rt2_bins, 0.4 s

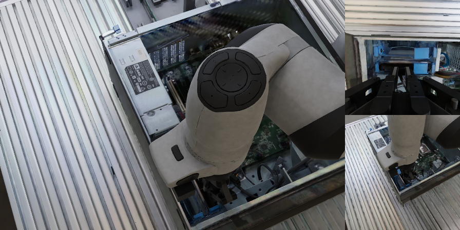R 493 38 189, 0 0 -100, -20 -98 0, 12. Camera 673 184 891, -26 -36 -90, -80 59 0

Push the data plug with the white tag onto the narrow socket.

0 128 128 124 128 128 128 254
